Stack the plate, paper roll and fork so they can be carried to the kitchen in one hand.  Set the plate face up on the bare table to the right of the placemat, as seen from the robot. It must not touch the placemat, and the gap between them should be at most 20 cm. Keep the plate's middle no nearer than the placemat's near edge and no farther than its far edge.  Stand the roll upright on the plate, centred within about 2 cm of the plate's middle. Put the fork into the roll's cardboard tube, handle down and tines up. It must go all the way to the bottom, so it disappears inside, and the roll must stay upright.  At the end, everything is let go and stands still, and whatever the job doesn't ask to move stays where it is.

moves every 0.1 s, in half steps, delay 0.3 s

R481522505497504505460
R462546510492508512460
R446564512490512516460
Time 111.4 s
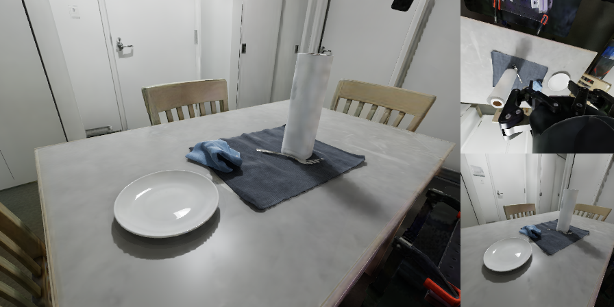C528 R553490335480598509438495421088e668417265

R440578515485514520460
R436584516483516521460
R438582516481516521465
R440582517479516522474
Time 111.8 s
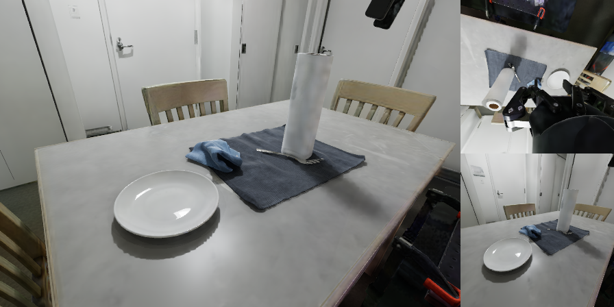C528 R549495336475597508437490423063e665415268

R441584522478516523483
R448576521480514523492
R450580524480514523500
R452584526479514525500
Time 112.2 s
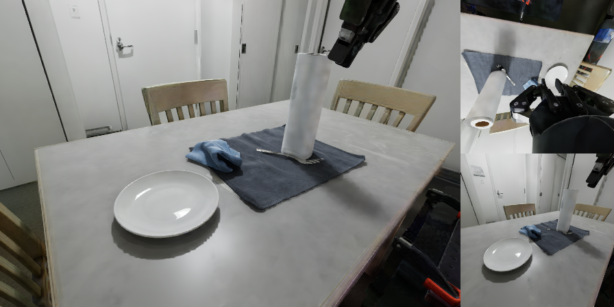C528 R541507338465594502432476431027e658409276

R459574525482512519500
R461580531481512518500
R456580535481512521500
R455568536484512518500
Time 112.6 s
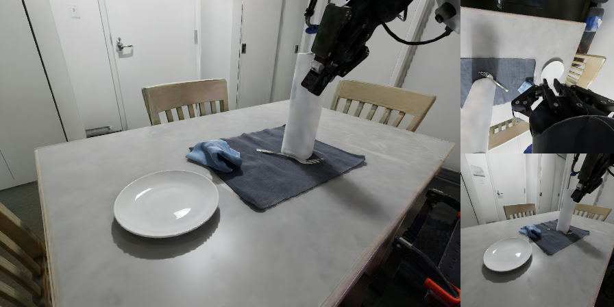C528 R534518340453588495431459440023e649403290

R451574542485512517500e362498552
R445578544484512518500
R446572538485510517500
R440576537484510518500
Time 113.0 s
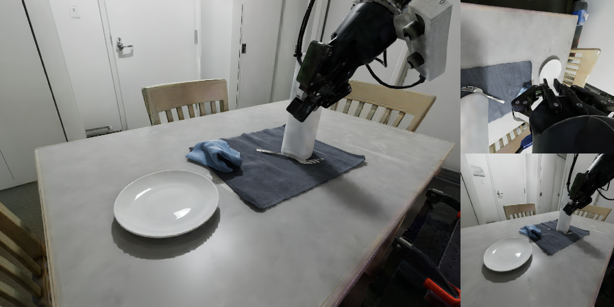C528 R530528342443581488432445451023e637402303

R436580536484510518500
R437578530484510518500
R436582528484510518500
R433584525483510517500
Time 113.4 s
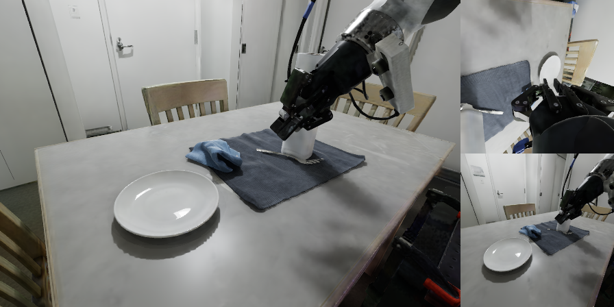C528 R524538344435574483435434462023e620403307

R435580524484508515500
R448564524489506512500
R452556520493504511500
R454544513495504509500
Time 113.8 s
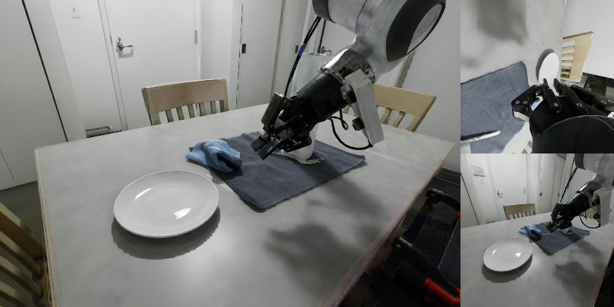C528 R516548345427565479440425474023e602408309

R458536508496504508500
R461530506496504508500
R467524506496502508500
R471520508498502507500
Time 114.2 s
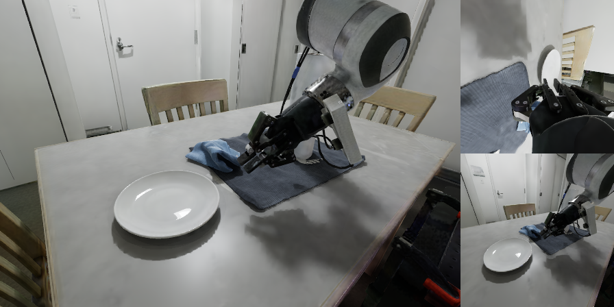C528 R510556346424561477442421480023e589414311

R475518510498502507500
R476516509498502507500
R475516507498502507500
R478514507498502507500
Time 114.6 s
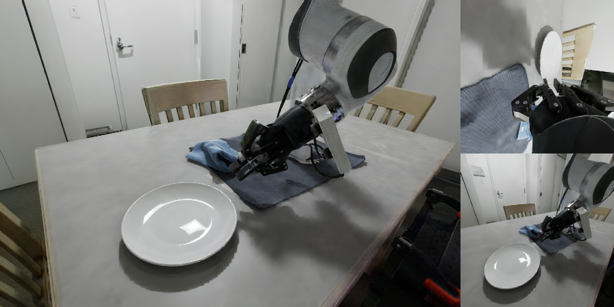C528 R507560345423560477443420482023e584417312

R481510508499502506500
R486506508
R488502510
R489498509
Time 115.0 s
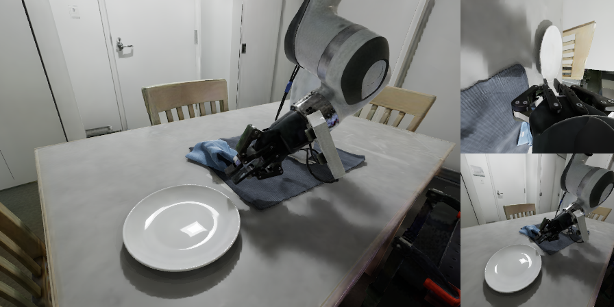C528 R505562345422558476444419484023e581420312

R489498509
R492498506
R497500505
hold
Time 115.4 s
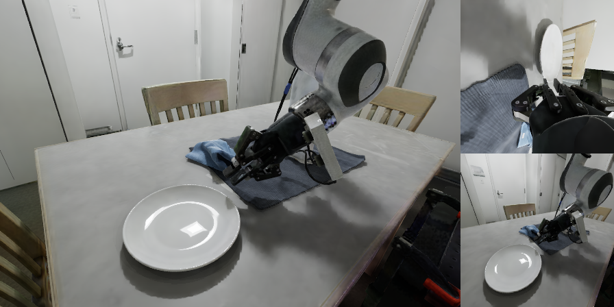C528 R504563345422558476444418484023e581420312

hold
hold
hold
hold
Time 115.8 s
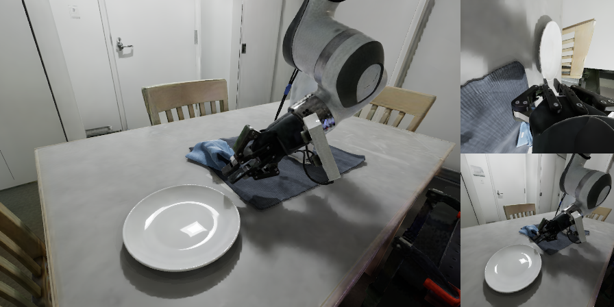C528 R503563346421557477446418484023e580421313

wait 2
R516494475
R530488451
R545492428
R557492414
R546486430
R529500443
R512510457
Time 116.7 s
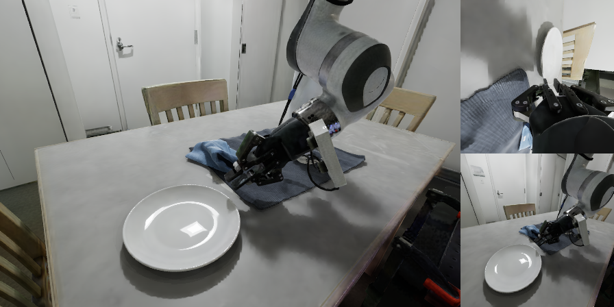C528 R506564341421557477446418484023e581420313

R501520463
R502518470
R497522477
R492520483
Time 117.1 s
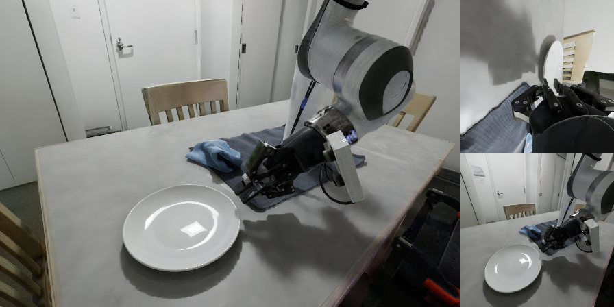C528 R509565334421557477446418484023e582419311

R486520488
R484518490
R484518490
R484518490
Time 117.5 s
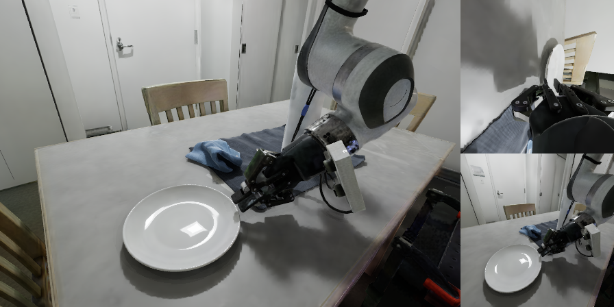C528 R508568331421556477446417484023e580421310

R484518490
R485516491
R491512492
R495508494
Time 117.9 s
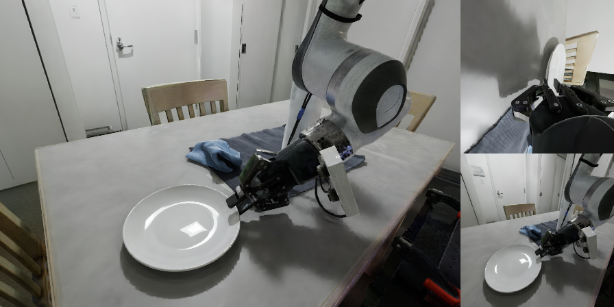C528 R506570330421556477446417485023e578422310

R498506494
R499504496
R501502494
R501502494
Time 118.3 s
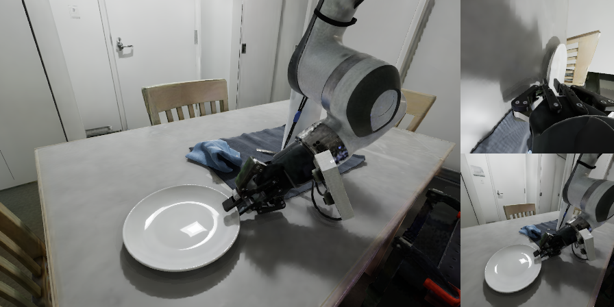C528 R504571330421556477446417484023e576424310

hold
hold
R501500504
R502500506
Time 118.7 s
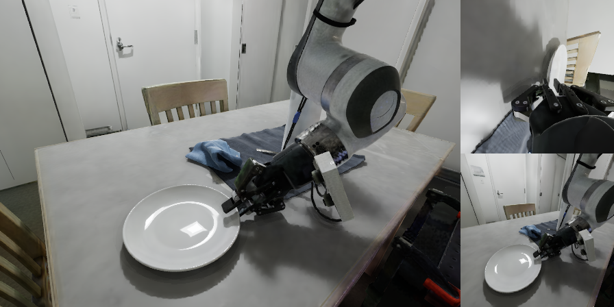C528 R504571329421556476446417484023e576424309

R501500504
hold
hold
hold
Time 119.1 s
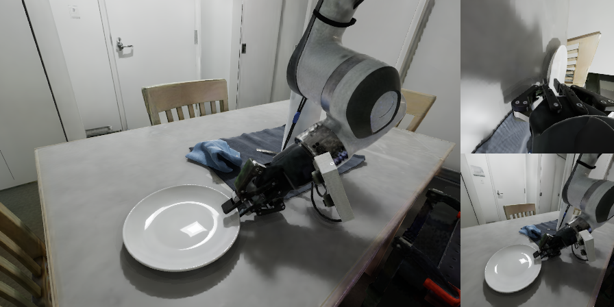C528 R504571329421557477446418484023e576424309

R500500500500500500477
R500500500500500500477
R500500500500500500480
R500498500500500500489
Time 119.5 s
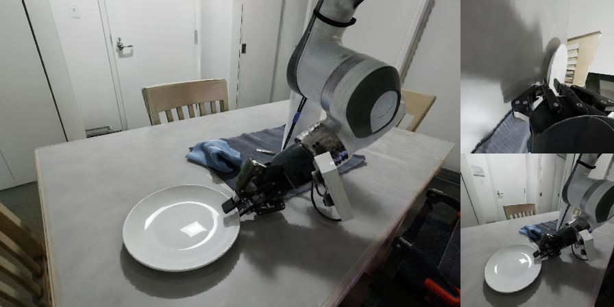C528 R504571329421557477446418484022e576424309

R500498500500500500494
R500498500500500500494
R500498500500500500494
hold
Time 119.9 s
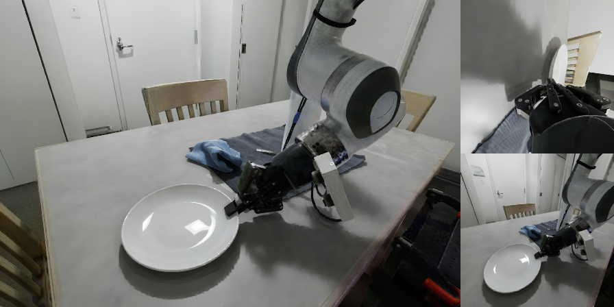C528 R504572329421557477446418484006e576424309

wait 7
R510454502
R518408506
R547402517
R569402522
R587414525497500505495
R572436517495500507495
R575452517495500507495
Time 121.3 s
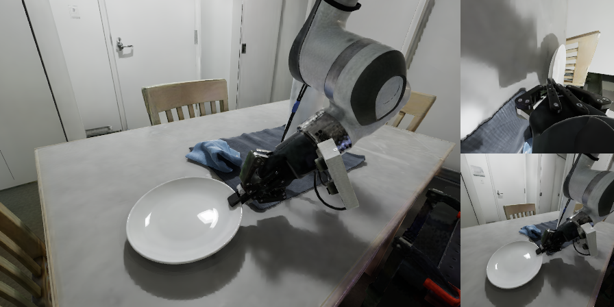C528 R507566332422559478444419482006e581419308

R575462520495500507495
R583466523496498508495
R565466520496498511495
R566464522497498512495
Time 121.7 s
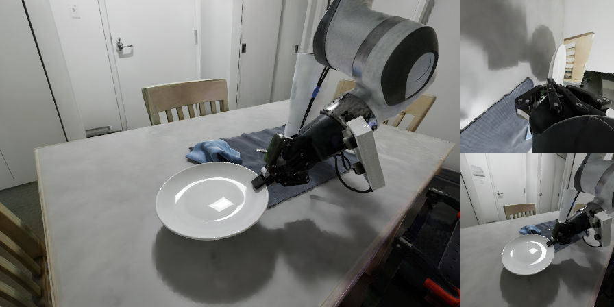C528 R518561336423560478442420483006e590413310

R570466523498498514495
R580466526500498513495
R565466520500498513495
R565466520500498513495
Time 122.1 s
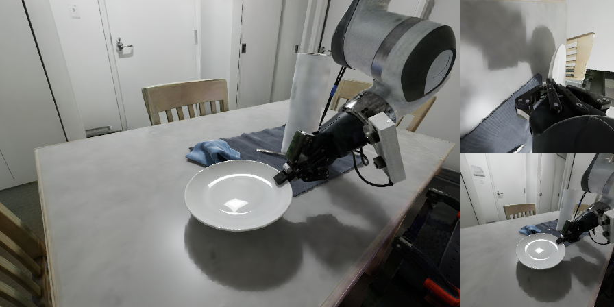C528 R529561341424561478441421484006e594412313

R567464520500496513495
R577466523500496513495
R561466518501498514495
R563466521500500516495
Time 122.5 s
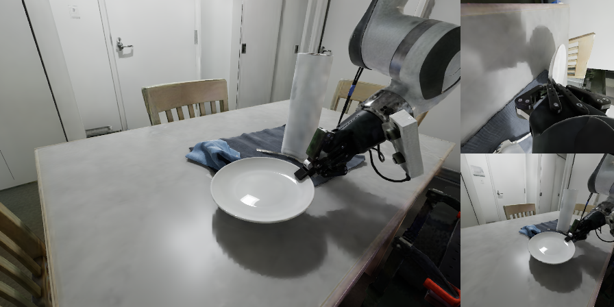C528 R541561345424561478441421484006e598411317

R566468519500500516495
R577470523500500513495
R561470518500500513495
R562470520501502514495
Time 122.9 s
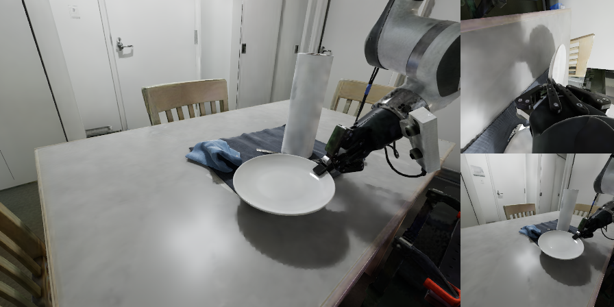C528 R552561350424561478441421484006e601410320

R565472520501504514495
R576474521501506514495
R562474517501506514495e549494522
R566476519501508514495e547496524
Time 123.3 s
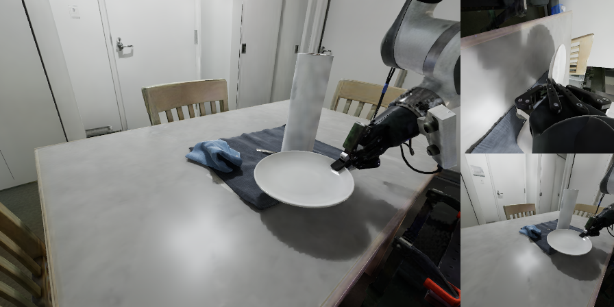C528 R563560354424561479441421485006e605410323

R569478519500508513495
R577478523500508513495
R561480518502506512495
R565482520502508512495
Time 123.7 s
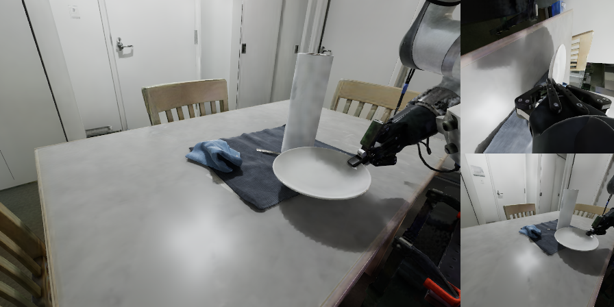C528 R574560358422560482441420488006e609410326

R569486522502508512495
R580486526502508512495
R566488524502506512495
R568488530503508510495
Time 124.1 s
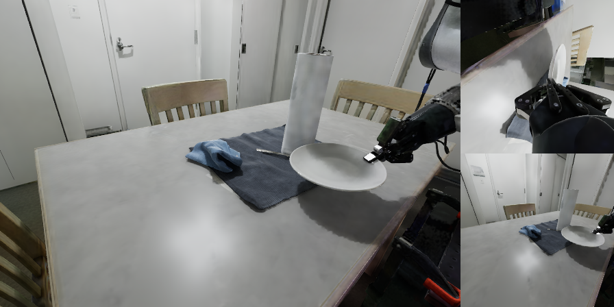C528 R585559362421560487441420491006e613410329

R570490533502508509495
R580490539502508509495
R565490530500506510495
R567490536500506510495
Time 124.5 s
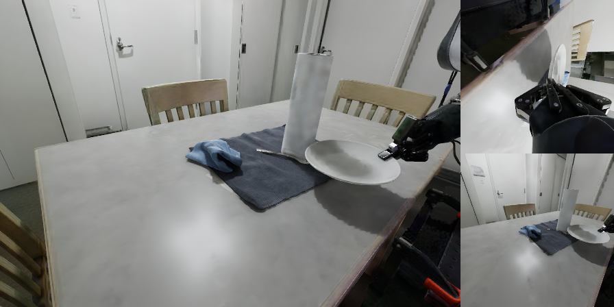C528 R596558366419559492442419495006e615411333

R568490540500508510495e522526549
R574490548502508509495e524530552
R560490539502506509495
R556490545502508512495
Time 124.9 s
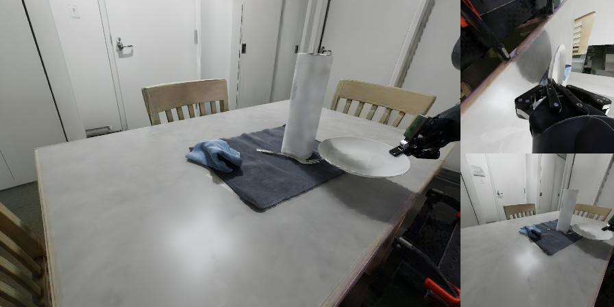C528 R606558371419558497442419498006e616414338

R553492550500508510495
R557492559500508510495
R546494548499506511495
R543494557499508511495
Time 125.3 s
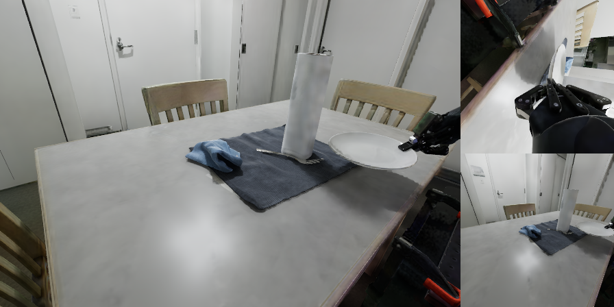C528 R616558379419558503442419501006e618417343

R541496564496510511495
R544496577496514511495
R532494566498512510495e532528536
R529494572499512511495e533528535
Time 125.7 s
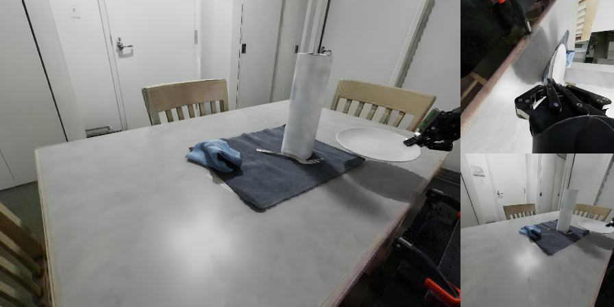C528 R624558386419558507442418503006e620421349

R527494578499512511495
R530492592500514513495
R523492574499512511495
R523494577497510512495
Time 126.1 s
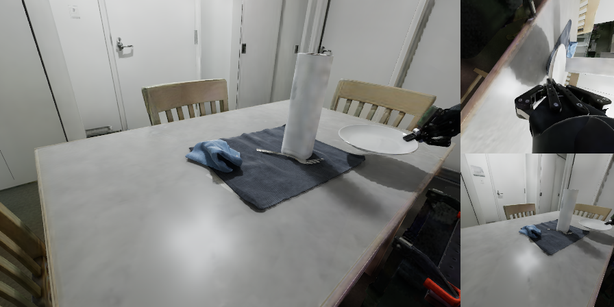C528 R631559396419558512442419506006e622424353

R521494581497512512495
R524494594500512513495
R518494577500510513495
R520496579500510513495
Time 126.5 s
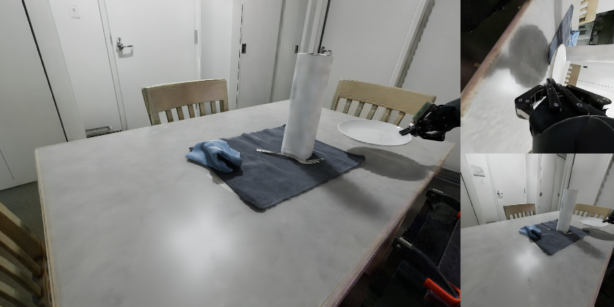C528 R635558407420558516443418509006e623428357

R522498582500510513495
R525500592500510513495
R520498573499508511495e540534527
R517516566499506511495e542544533
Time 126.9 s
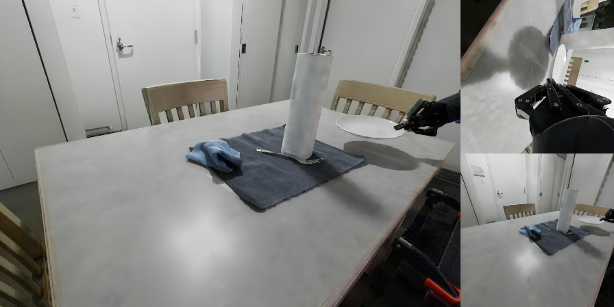C528 R639559419421557521444418512006e625432360

R515526557499504511495
R515534554499504511495
R514536550499504511495
R509526537500502510495
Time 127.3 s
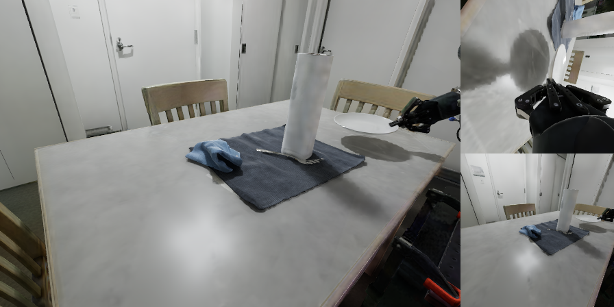C528 R642560429421557523445418514006e627436364

R504522525500502510495
R501518517500502510495
R498514514502502512495
R500512513502502512495
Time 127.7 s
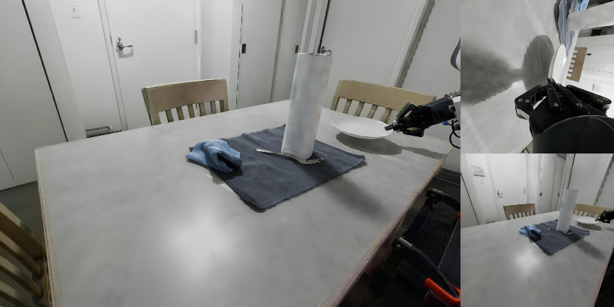C528 R644566434421557524445418515006e629442368

R500506510502502512495
R500504510502502512495
R499504508502502512495
R498506510503502510495
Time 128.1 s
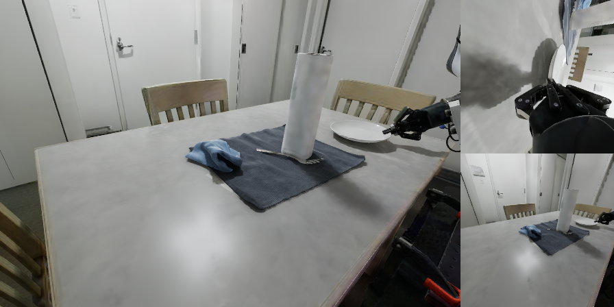C528 R644570435421557523445418516006e630445369

R498506507503502510495
R498506507503502510495
R499504506503502510495
R499504506503500510495
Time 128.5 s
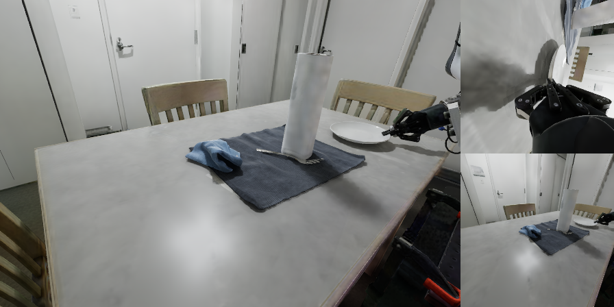C528 R644571436421557524445418516006e630447370

R500502503502500509495
R500502503502500509495
R500500503502500509495
R500498503502500506495
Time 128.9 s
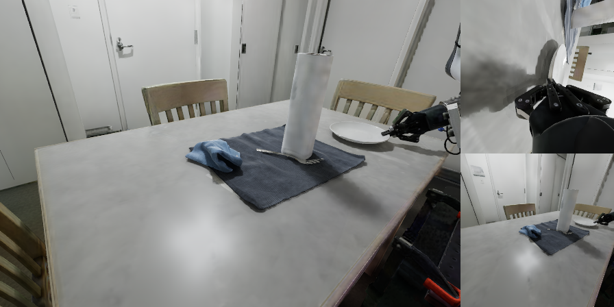C528 R644571436421556524446417516006e631447370

R500496503
R498494501
R497492502
R496494501
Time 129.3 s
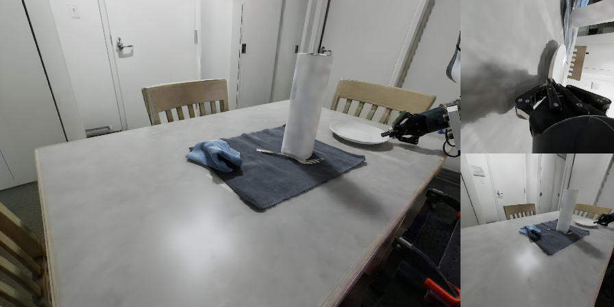C528 R644572436419554524449416516006e633449371

R497494500
R498496497
R498496497
R498496497
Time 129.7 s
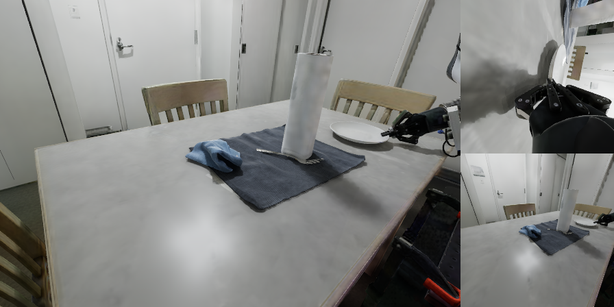C528 R644572437419553524449415515006e633449371

R499494498500500500518
R499490498500500500518
R509484495500500500517
R521480491499502498508
R537474486
R548470480
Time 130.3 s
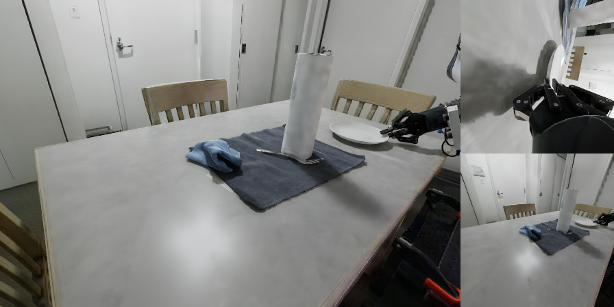C528 R643571437418552524450415515020e633449371

R550468476
R549468471
R533478474495498497500
R520492477493498495500
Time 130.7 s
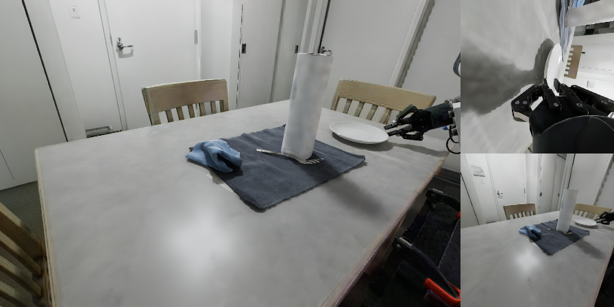C528 R647567437418551526451414514024e634448370

R509502480493498495500
R504510479492498493500
R504510479492498493500
R504510479492498493500
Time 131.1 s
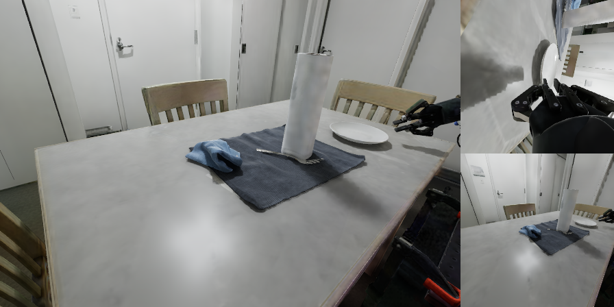C528 R652563436418550527452413513024e637446369

R503510485493498495500
R502506490496500495500
R502504496
R502504499
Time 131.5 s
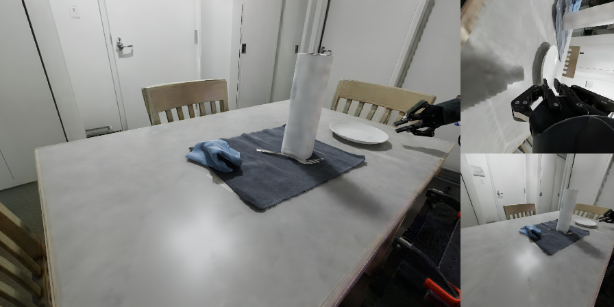C528 R652563435418551526451414514024e637445369

hold
hold
hold
hold
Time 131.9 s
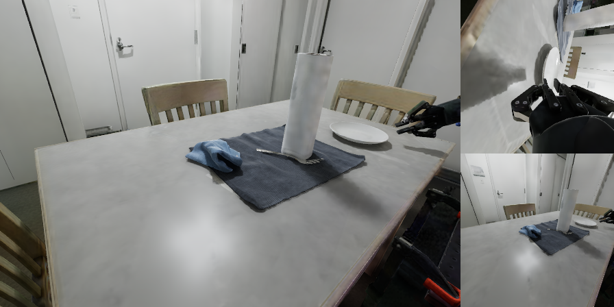C528 R652564434419552525450415515024e637445369

hold
hold
R470466491500500500540
R438430483500500500540
R408400474502496490540
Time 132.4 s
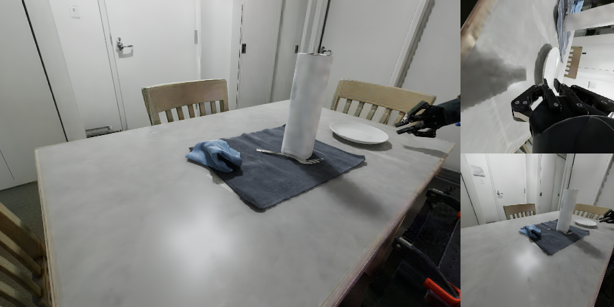C528 R652564434419553525449415515024e636444369

R391380469508492481540
R380372468512486470540
R377372465515484465536
R379376467518480462528e484352313
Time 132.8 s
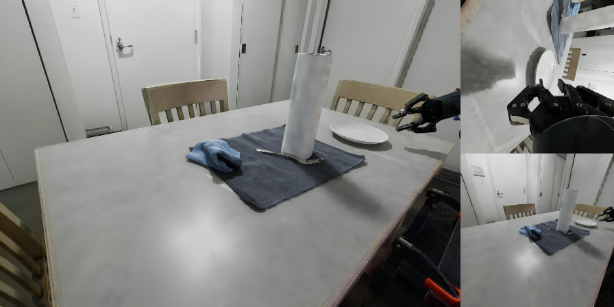C528 R645557432420555524447417514048e631437364

R381382467518478462519e523370310
R385388472517476463511
R392392477518474465500
R395398484517472466500
